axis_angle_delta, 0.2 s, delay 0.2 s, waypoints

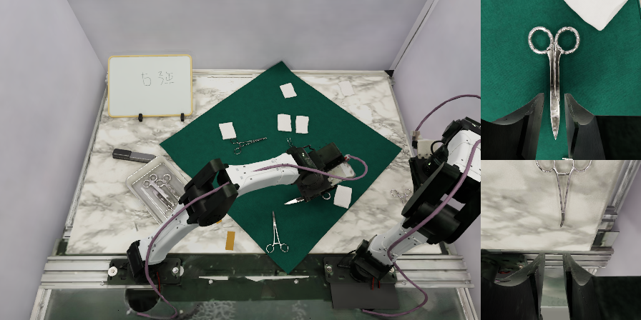R 186 -481 110, -2 1 -100, 2 -100 -1, 23. L 227 -183 34, 14 -43 -89, -95 -31 0, 27. Camera -172 45 946, 49 -1 -87, -1 -100 1

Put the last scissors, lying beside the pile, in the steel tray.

right position: 0.0 -0.1 0.0; rotation: 0.12 0.90 -0.41 0.4; gripper: 2.2
left position: 0.1 -0.1 -2.1; rotation: 0.17 -0.35 0.92 0.5; gripper: 2.7
